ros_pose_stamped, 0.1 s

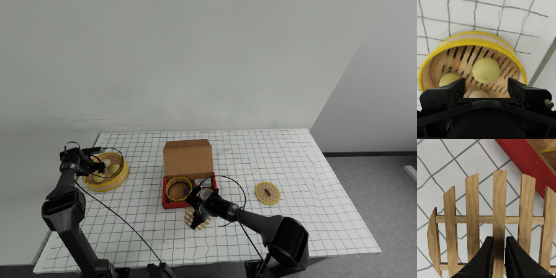R 214 -45 85, 19 24 -95, 80 -59 1, 9. L 449 484 93, 25 7 -97, -18 98 3, 71. Camera -94 -61 910, 68 -4 -73, -4 -100 2
right_pose: {position: {x: 0.2143, y: -0.0451, z: 0.0847}, orientation: {x: -0.882, y: -0.446, z: -0.139, w: 0.066}}
right_gripper: {position: 0.0094}
left_pose: {position: {x: 0.4487, y: 0.4844, z: 0.0930}, orientation: {x: -0.086, y: 0.988, z: 0.026, w: 0.127}}
left_gripper: {position: 0.0711}

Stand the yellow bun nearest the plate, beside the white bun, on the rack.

right_pose: {position: {x: 0.2777, y: -0.0054, z: 0.1241}, orientation: {x: -0.894, y: -0.404, z: -0.177, w: 0.076}}
right_gripper: {position: 0.0000}
left_pose: {position: {x: 0.4487, y: 0.4844, z: 0.0929}, orientation: {x: -0.087, y: 0.988, z: 0.026, w: 0.126}}
left_gripper: {position: 0.0717}
